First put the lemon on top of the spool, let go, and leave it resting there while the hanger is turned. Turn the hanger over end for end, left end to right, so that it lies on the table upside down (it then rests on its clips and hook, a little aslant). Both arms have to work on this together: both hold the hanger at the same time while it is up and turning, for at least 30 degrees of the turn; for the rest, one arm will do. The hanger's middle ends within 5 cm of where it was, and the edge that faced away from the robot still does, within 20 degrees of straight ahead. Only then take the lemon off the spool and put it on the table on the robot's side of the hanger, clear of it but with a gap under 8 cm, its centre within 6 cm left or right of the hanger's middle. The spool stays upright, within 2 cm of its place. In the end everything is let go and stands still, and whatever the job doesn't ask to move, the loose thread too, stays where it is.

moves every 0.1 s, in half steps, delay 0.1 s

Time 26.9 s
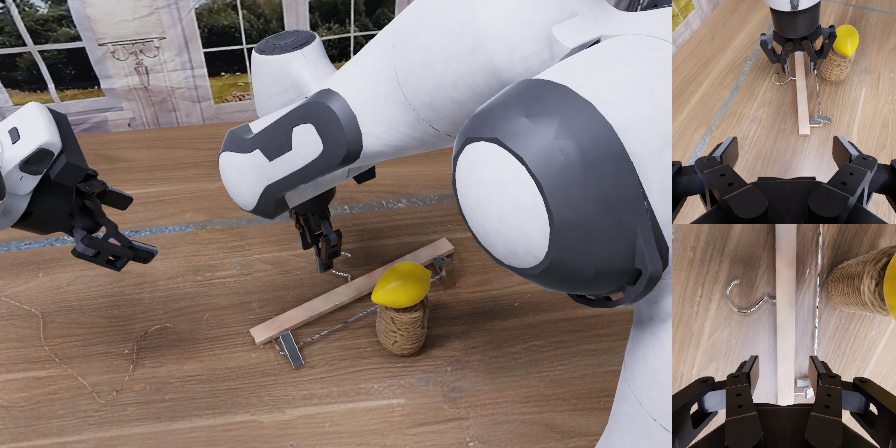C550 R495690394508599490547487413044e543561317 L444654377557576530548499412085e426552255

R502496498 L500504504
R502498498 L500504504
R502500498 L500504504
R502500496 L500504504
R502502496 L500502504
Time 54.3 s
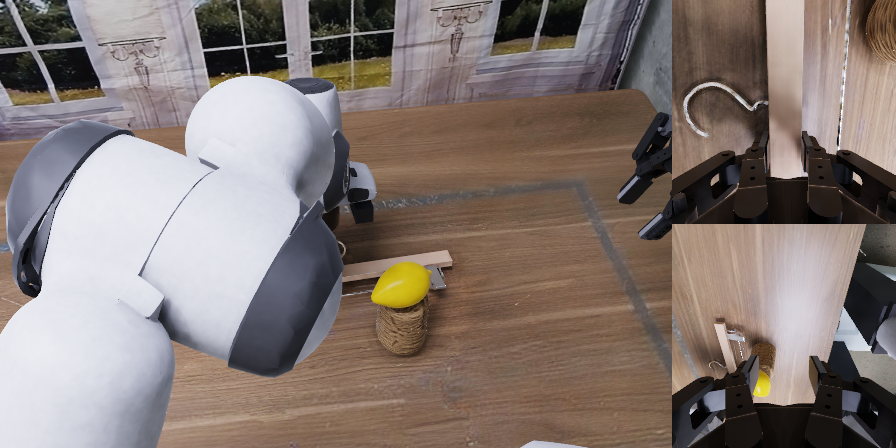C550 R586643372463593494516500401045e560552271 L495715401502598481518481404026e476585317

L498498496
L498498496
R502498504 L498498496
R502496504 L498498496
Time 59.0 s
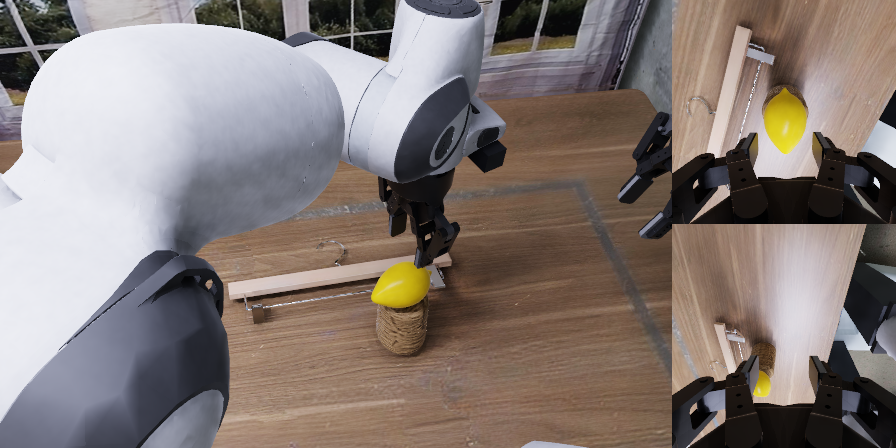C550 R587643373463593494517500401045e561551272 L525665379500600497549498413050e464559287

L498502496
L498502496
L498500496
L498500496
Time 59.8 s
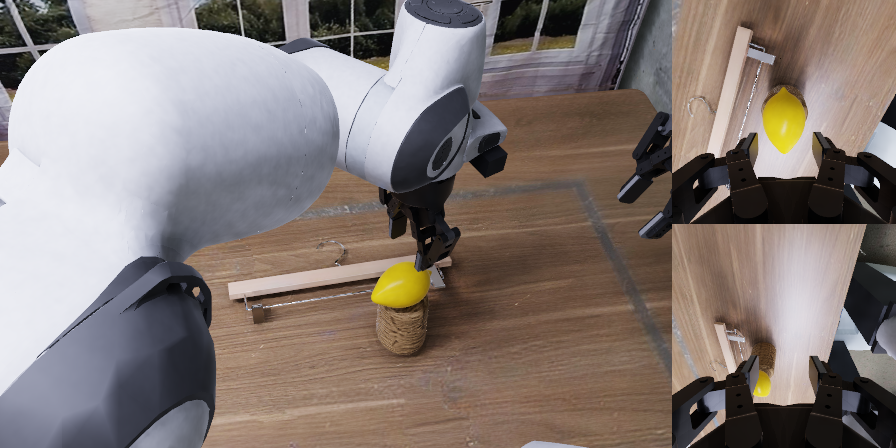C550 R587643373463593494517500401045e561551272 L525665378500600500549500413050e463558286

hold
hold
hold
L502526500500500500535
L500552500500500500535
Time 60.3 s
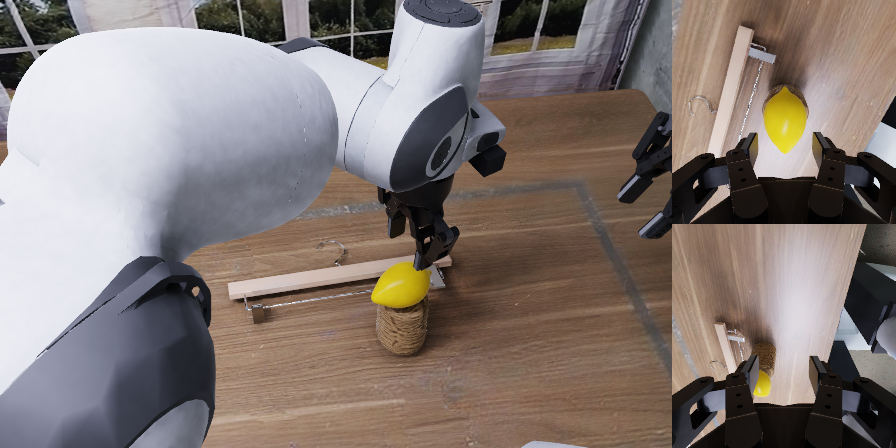C550 R587643373463593494517500401045e561551272 L525665378500600500550500413050e463558286

L500574500500500500535
L502586502498500500522
L505584505498500500509
L511570505
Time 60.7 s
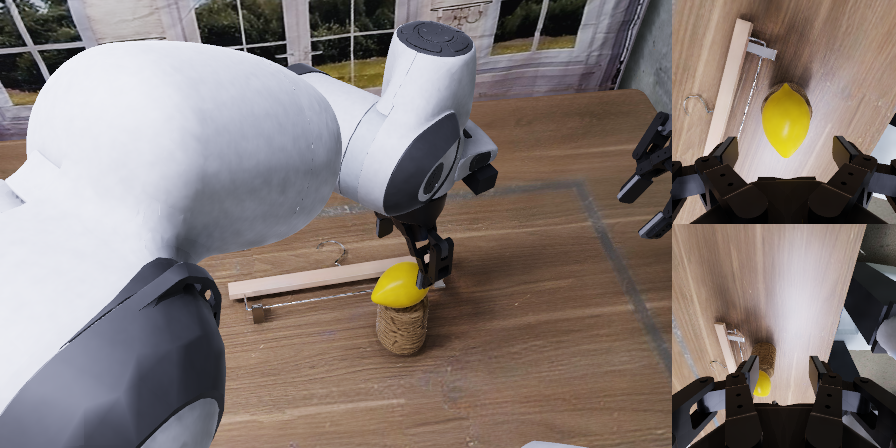C550 R587643373463593494517500401045e561551272 L523672378499600501550502413085e464559287

L513558508
L513548508
L511542507
L509538507
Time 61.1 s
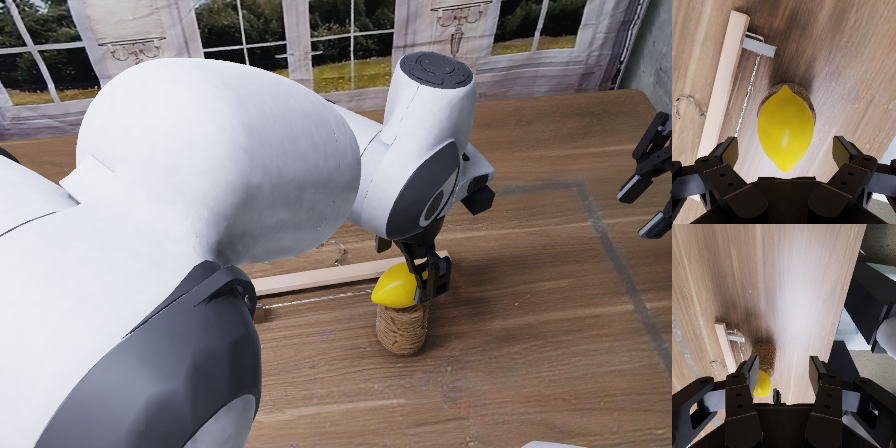C550 R587643373463593494517500401045e561551272 L523679377498600502550502413085e468561288

L509532509
L509532509
L509534509
L509532509
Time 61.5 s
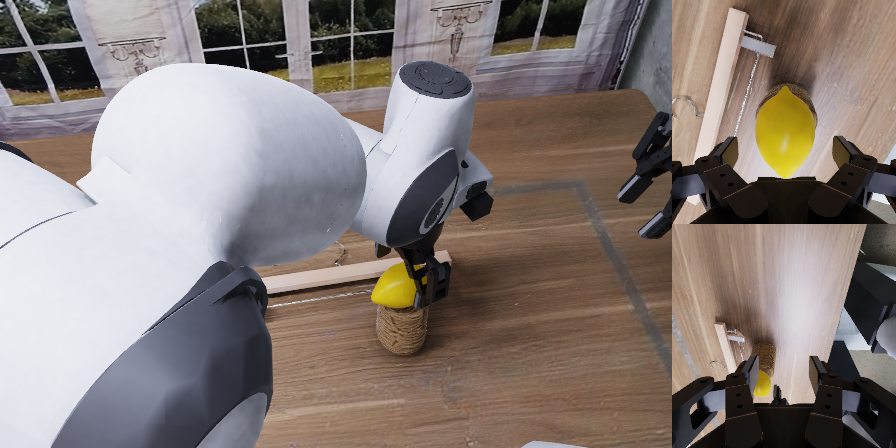C550 R587643373463593494517500401045e561551272 L523682377498600502550503414085e469561289

L509532507
L509530507
L509526507
L509524507495502495500
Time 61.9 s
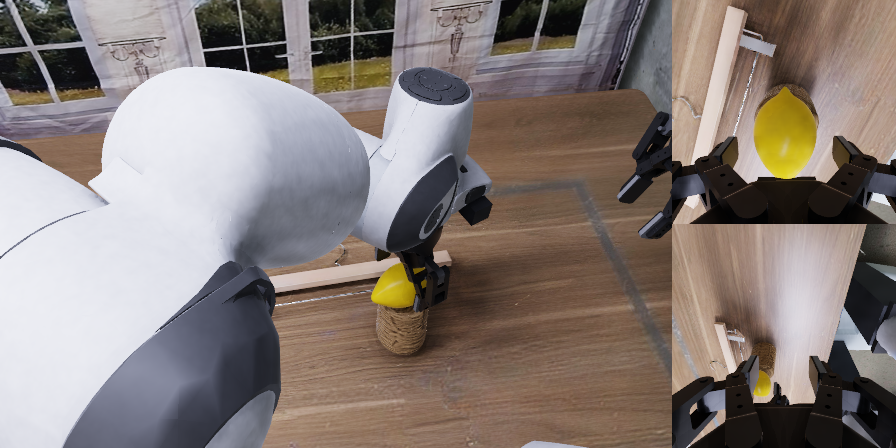C550 R587643373463593494517500401045e561551272 L523684377498600502550503414085e469562290

L509522509495502495500
L509520509
L509518509
L511518509
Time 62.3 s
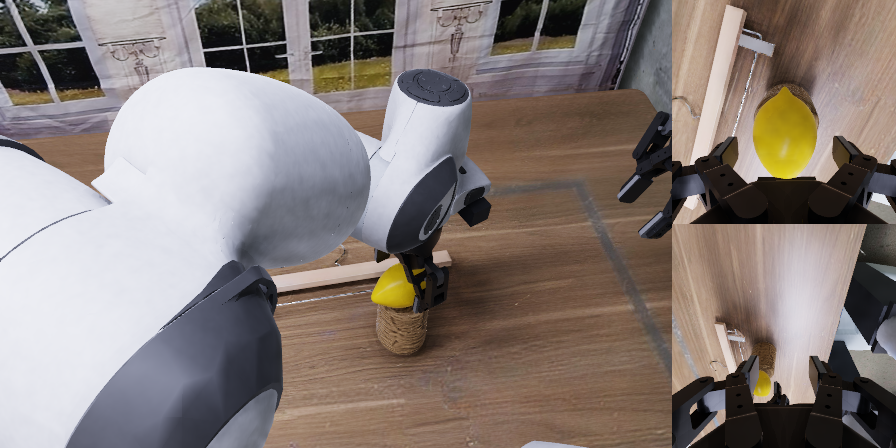C550 R587643373463593494517500401045e561551272 L523684377498600501550502413085e470562290

L509516509
L509512511
L509506511
L507500507
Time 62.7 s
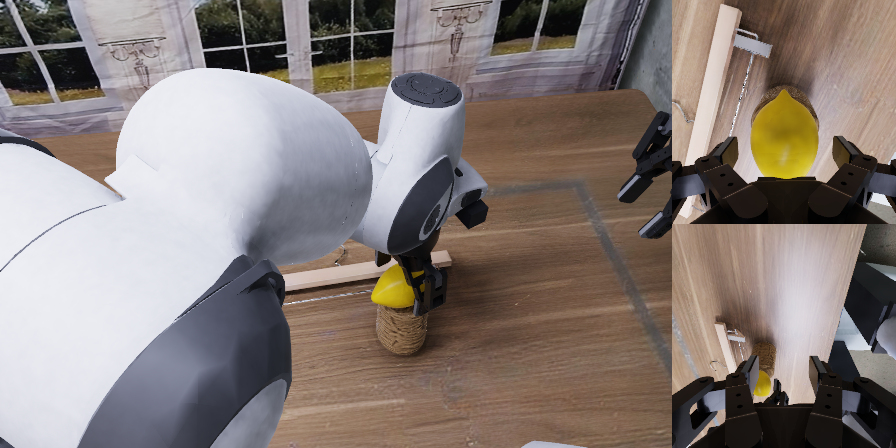C550 R587643373463593494517500401045e561551272 L524687378500600499550499413085e471563291

L506496503
L500494498
L498496496
L496496496
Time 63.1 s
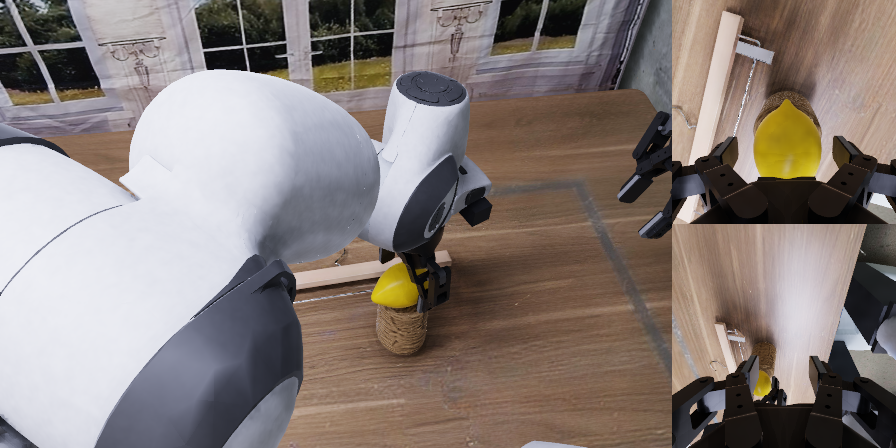C550 R587643373463593494517500401045e561551272 L525687379500600500549500413085e472564292

L496496496
L496496496
L496496496
L496496496
L496496496
L496496496
L496496498
L496496498
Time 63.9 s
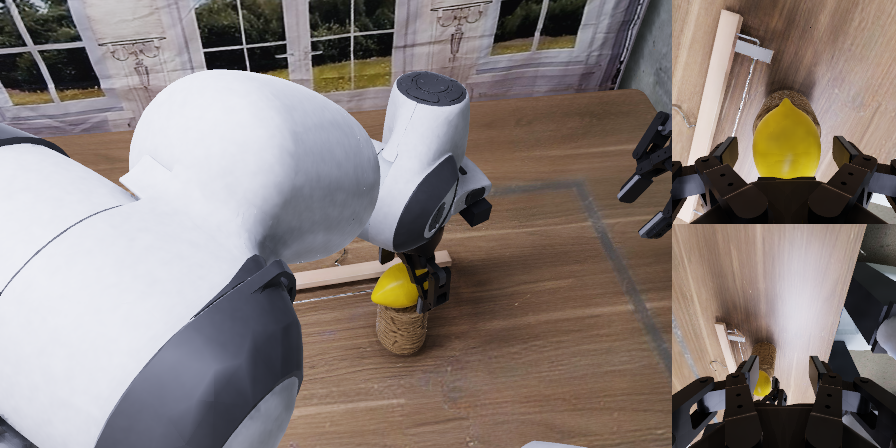C550 R587643373463593494517500401045e561551272 L525687379500600499549500413085e472564292

L496496498500498500460
L498496498500498500460
L498496498500498500460
L498496498502500500460
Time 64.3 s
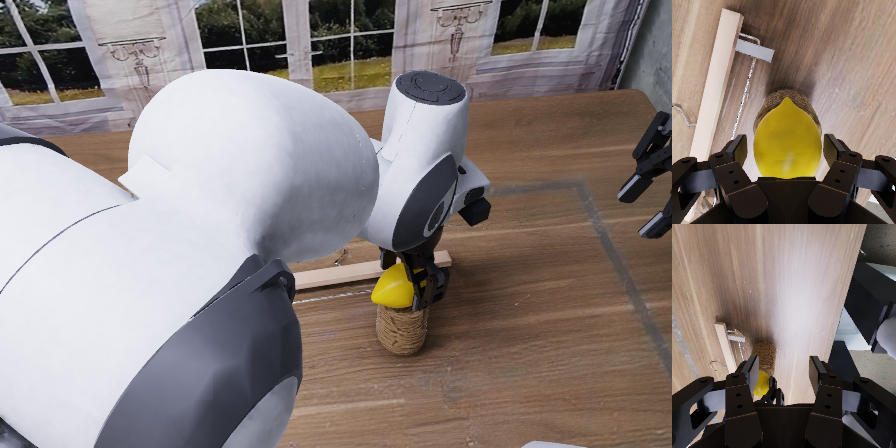C550 R587643373463593494517500401045e561551272 L525687379500600499550499413062e472564292

L500498498502500500460
L498500496502500500460
L498502496500500502460
L498502496500500502460
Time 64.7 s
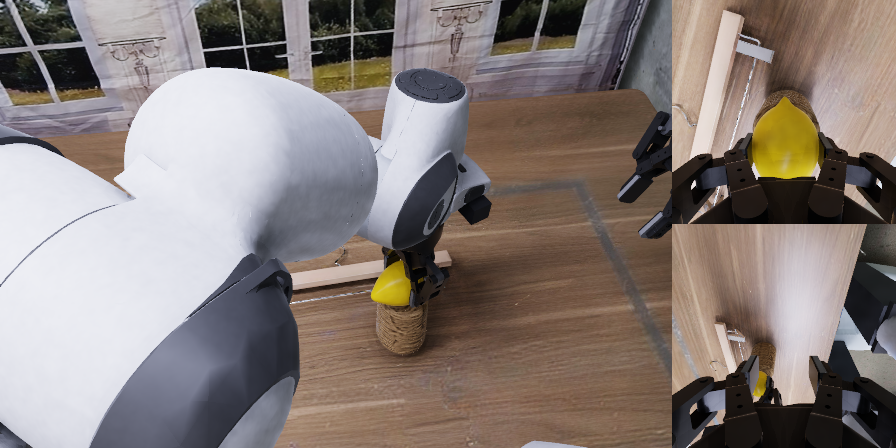C550 R587643373463593494517500401045e561551272 L525686379500600499550499413052e471564292

L498502496
hold
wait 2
L492478497
L486456496
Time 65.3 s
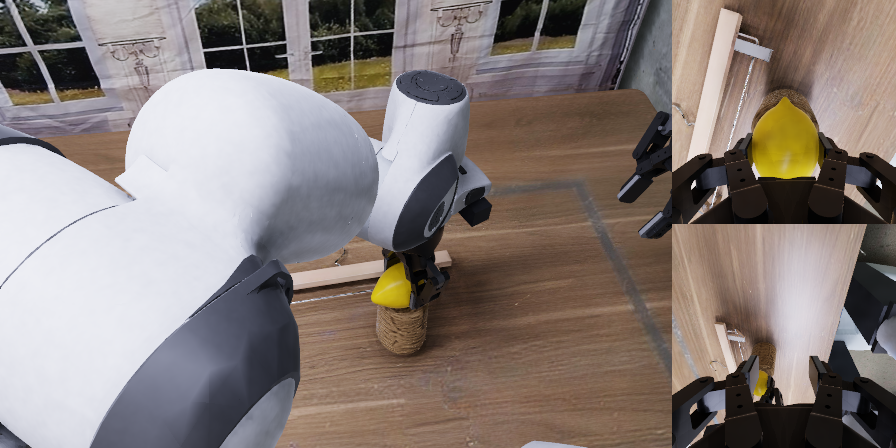C550 R587643373463593494517500401045e561551272 L525687378500600499550499413052e471563292

L459450487502506500490
L434452478502512500490
L417462470500516498490
L404478462498524498490
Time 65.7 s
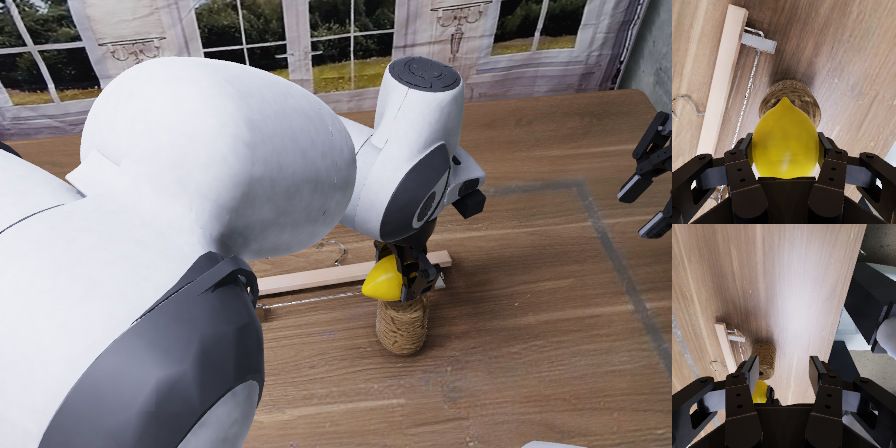C550 R586643373463593494517500401045e561551272 L520681377498600500548501412052e466561289

L402490460498532498490
L404500464500536498490
L419526472502538496490
L434552478504538496490
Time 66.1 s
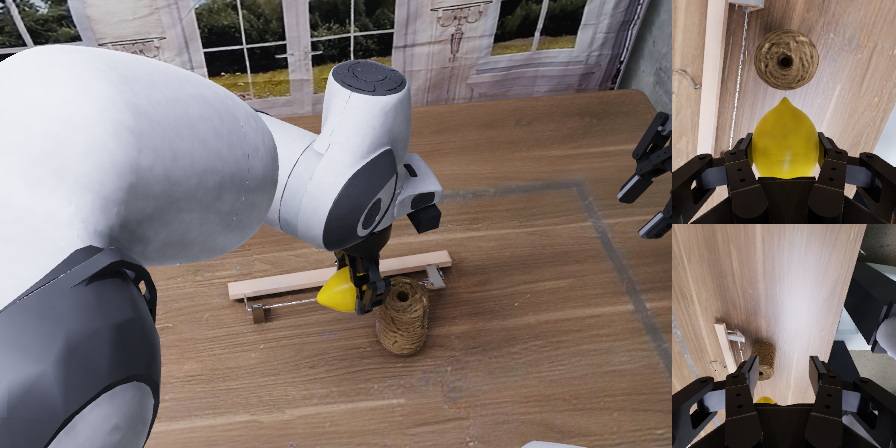C550 R586643373463593494517500401045e561551272 L506680371498600498536499407052e457556285

L449564486504536496490
L472580497504528498490
L493588507504520498490
L510596517502514498490
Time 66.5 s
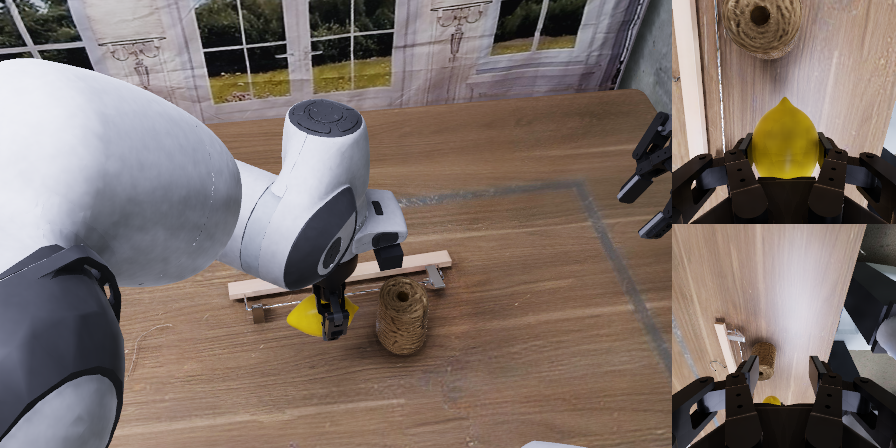C550 R586643373463593494517500401045e561551272 L498688367499600499522499402052e455556284

L518602522502510498490
L517600526502506500490
L513590528
L511570529
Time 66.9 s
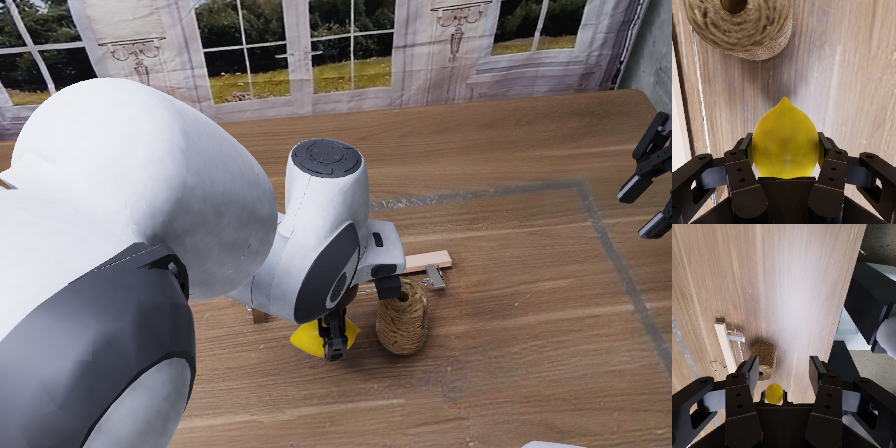C550 R586643373463593494517500401045e561551272 L499699365499600499518500402052e461558288

L512556532
L514544534
L514538534
L512538534
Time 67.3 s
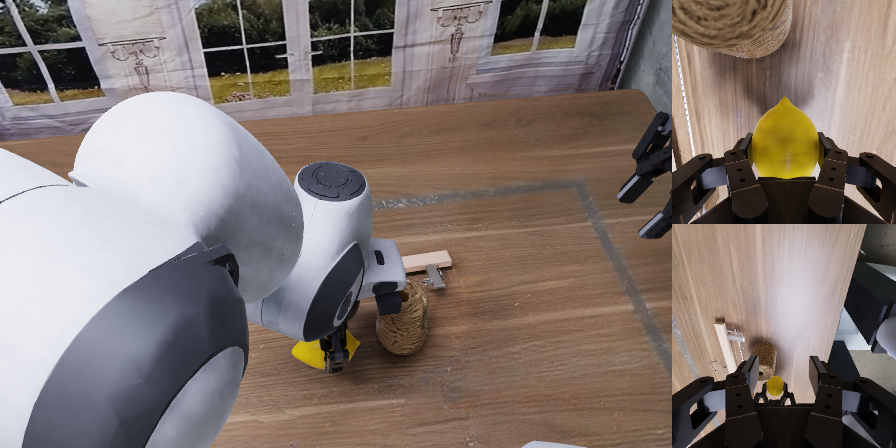C550 R586643373463593494517500401045e561551272 L499706365498600499518500402052e465561292

L510532531
L510534531
L513536530
L513534530
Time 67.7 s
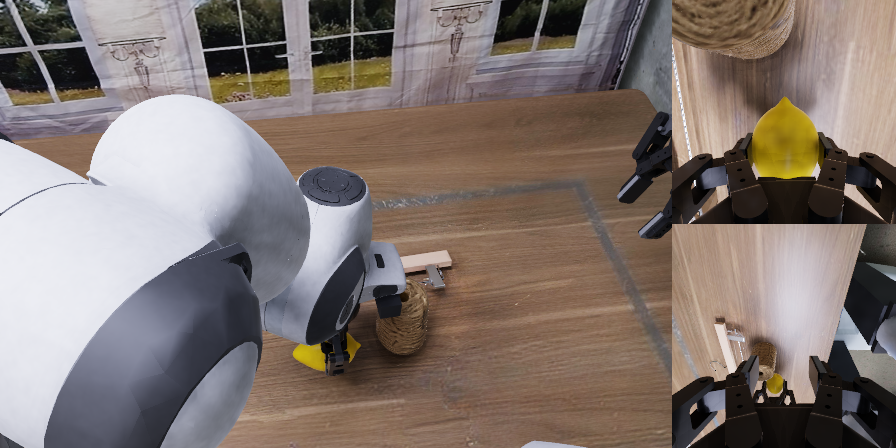C550 R586643373463593494517500401045e561551272 L499708365498600499518500402052e467562293

L513532530
L511532529
L510528531
L510526531
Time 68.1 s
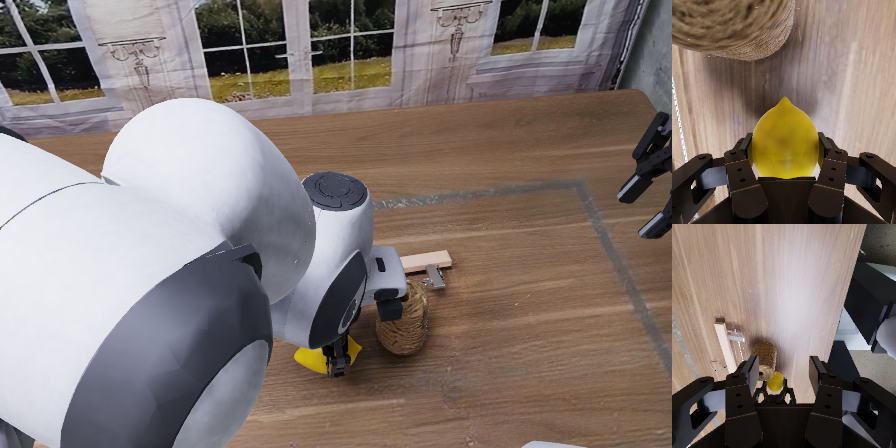C550 R586643373463593494517500401045e561551272 L500710365498600499518500402052e468563294

L511522529
L511522529
L511520529
L509520529
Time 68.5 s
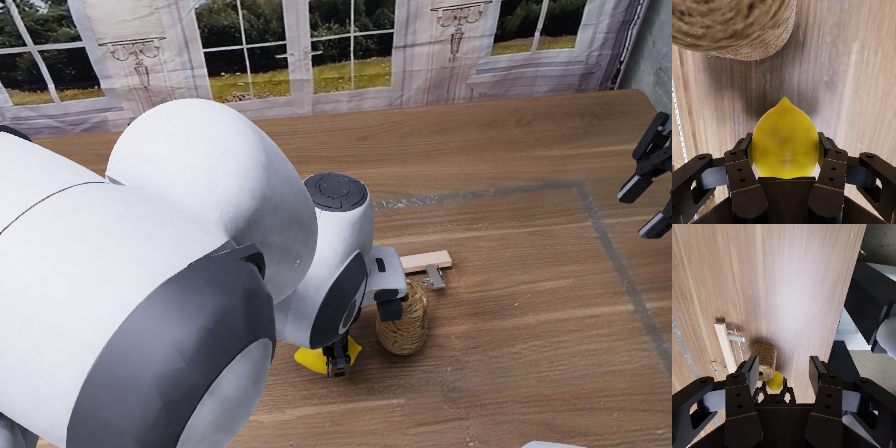C550 R586643373463593494517500401045e561551272 L500710366498600499518500402052e468564295

L507520525
L504518519
L503512508
L502504502
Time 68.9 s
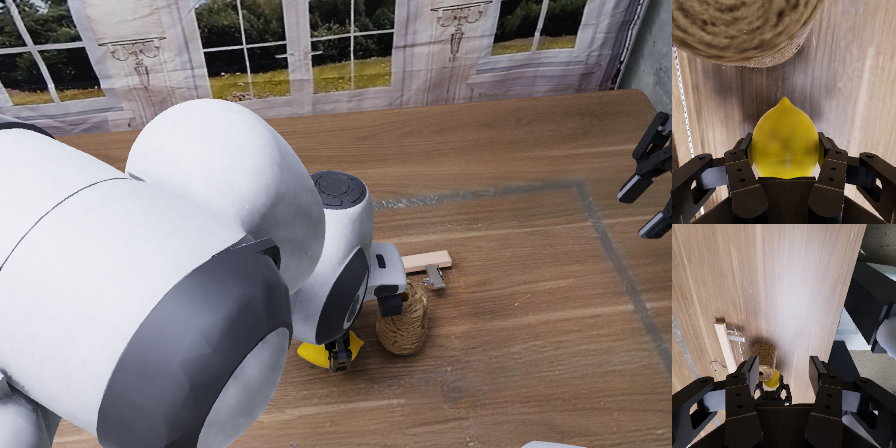C550 R586643373463593494517500401045e561551272 L501712369499600500517500401052e470566297

hold
L498498496
L498498496
L498498496
L498498496
L498498496
L498498496
L498498496
L498498496
L498498496500500500533
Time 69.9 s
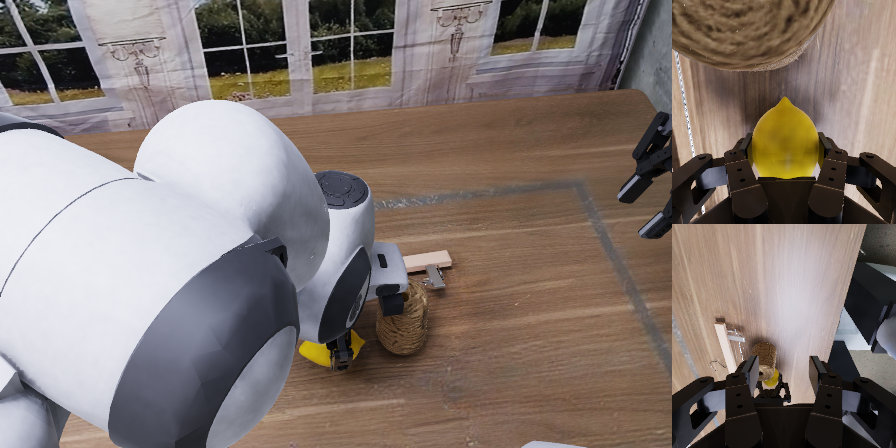C550 R586643373463593494517500401045e561551272 L501713370499600500517500401052e471566298

L498498496500500500533
L498498496500500500533
L498498496500500500526
L500496498500500500513
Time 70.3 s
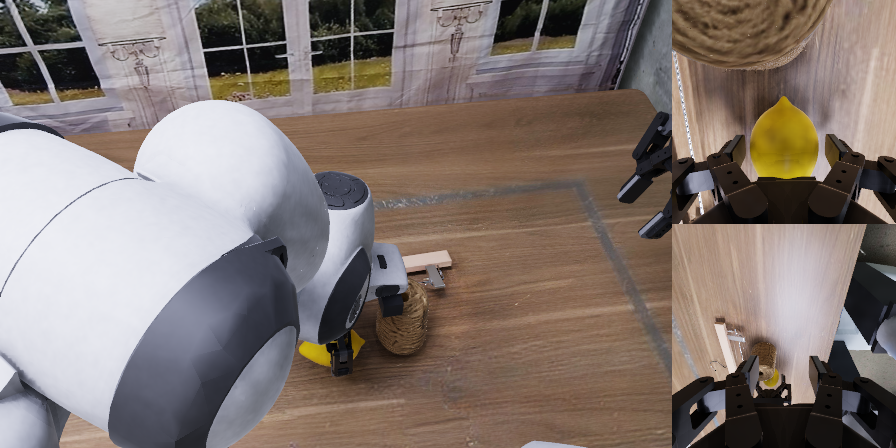C550 R586643373463593494517500401045e561551272 L501713369499600500517500401078e471566298

L500496498
L500494500
L500494500
L500496498
L500496498
L500496498
L500496498
L500470498
L500446498
L494406497
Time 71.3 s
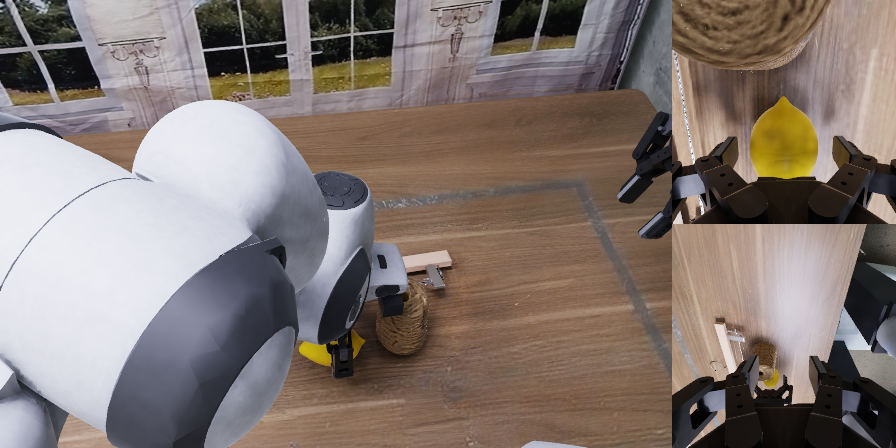C550 R586643373463593494516500401045e561551272 L501712370500600500517500401085e470566297

L487372492
L469352486
L456344481
L433352474
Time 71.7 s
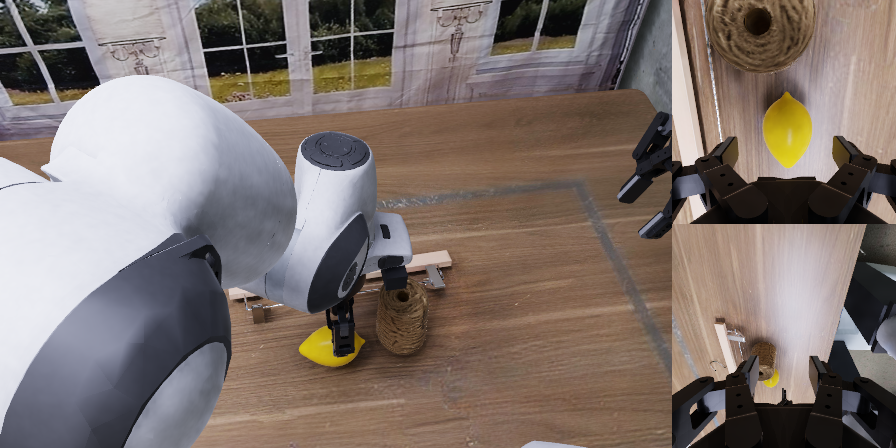C550 R586643373463593494516500401045e561551272 L501696370500600501515501401085e461559290

L417364468
L399380466
L387392465
L379398466
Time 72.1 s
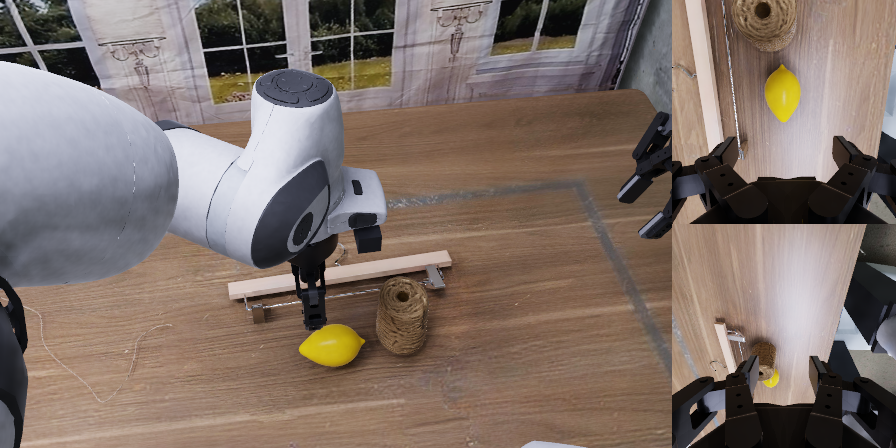C550 R586643373463593494516500401045e561551272 L491676367501600500515500401085e444553277

L375400465
L391414469
L405426473
L436454482
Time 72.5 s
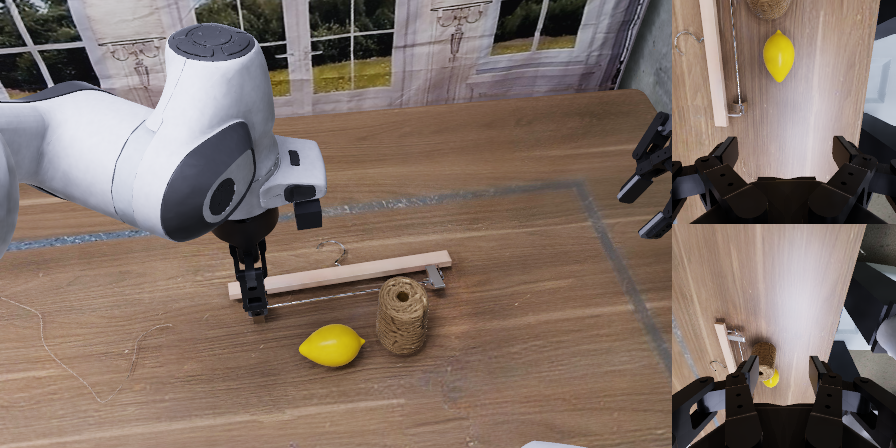C550 R586643373463593494516500401045e561551272 L476662363501600500517500401085e430551265

L459476489
L474494497
L480502502499500508500
L479502504499500508500
